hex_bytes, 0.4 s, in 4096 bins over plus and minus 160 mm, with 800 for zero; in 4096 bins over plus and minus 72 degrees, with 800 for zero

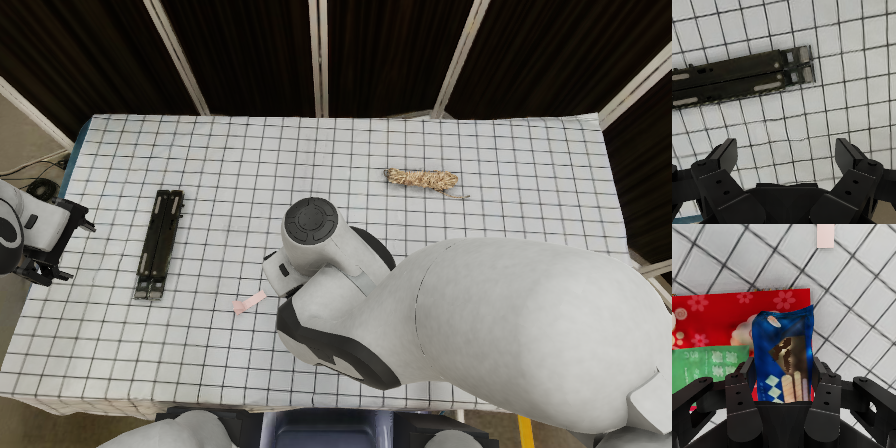R -35 767 184, -1 100 2, -53 -2 85, 47. L -480 673 208, 0 100 0, -23 0 -97, 85. Camera 838, 0 93 37, 100 0 0

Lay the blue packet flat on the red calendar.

83F8279667FF7FC7E9719800800800800800800000
